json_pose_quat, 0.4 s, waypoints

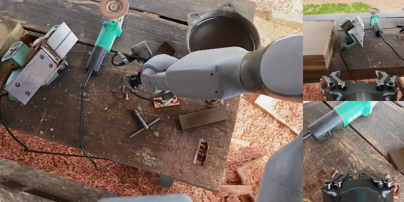R 561 -5 22, 43 24 -87, 50 -87 0, 12. L 300 442 145, 75 -31 -59, -40 -92 -1, 88. Camera 112 -33 861, 40 -2 -92, -6 -100 0
{"right": {"position": [0.561, -0.005, 0.022], "rotation": [0.064, -0.933, -0.251, -0.248], "gripper": 0.012}, "left": {"position": [0.300, 0.442, 0.145], "rotation": [0.086, 0.871, -0.183, 0.447], "gripper": 0.088}}

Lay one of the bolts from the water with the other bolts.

{"right": {"position": [0.561, -0.004, 0.015], "rotation": [0.065, -0.934, -0.250, -0.248], "gripper": 0.000}}
